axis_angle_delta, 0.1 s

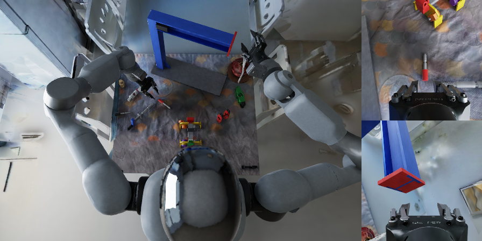R 626 -224 386, 92 22 -33, 39 -38 84, 61. L 507 177 57, -17 -40 -90, -79 60 -12, 32. Camera -8 28 1217, 31 1 -95, 2 -100 -1

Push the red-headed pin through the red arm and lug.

right position: -1.7 -0.2 -2.9; rotation: 0.49 0.79 -0.36 9.4; gripper: 6.2
left position: 0.0 0.0 0.0; rotation: 0.70 -0.71 -0.08 0.1; gripper: 3.1
